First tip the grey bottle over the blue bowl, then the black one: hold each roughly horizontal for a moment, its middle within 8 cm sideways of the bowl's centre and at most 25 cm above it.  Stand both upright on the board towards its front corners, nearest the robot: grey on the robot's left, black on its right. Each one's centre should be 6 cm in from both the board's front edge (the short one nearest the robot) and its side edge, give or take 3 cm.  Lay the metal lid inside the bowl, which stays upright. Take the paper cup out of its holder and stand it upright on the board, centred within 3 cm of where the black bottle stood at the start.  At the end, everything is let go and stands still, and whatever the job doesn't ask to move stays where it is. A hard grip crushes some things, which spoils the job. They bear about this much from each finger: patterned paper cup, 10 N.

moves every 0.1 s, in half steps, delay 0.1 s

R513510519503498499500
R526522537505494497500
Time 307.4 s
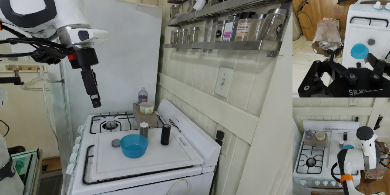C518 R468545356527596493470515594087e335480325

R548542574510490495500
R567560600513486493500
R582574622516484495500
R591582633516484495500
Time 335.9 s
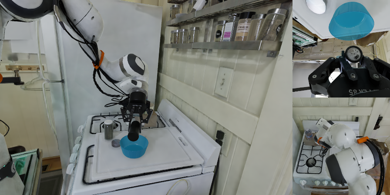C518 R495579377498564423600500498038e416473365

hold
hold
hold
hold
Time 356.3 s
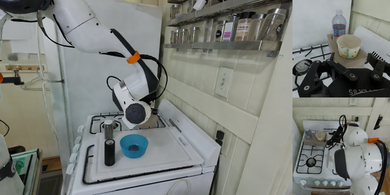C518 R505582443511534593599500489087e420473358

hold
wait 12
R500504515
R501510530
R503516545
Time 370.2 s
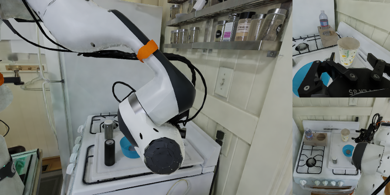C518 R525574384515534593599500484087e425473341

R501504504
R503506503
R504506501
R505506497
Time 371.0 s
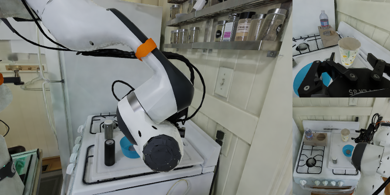C518 R524574385515534593599500484087e424473341

hold
hold
hold
hold
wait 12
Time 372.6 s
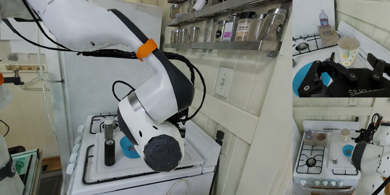C518 R525574385515535593599500484087e425473341

hold
hold
hold
hold
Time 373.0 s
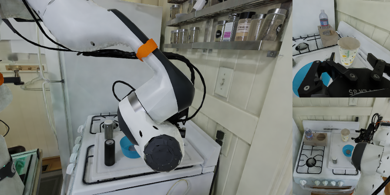C518 R525574385515535593599500484087e425473341

done
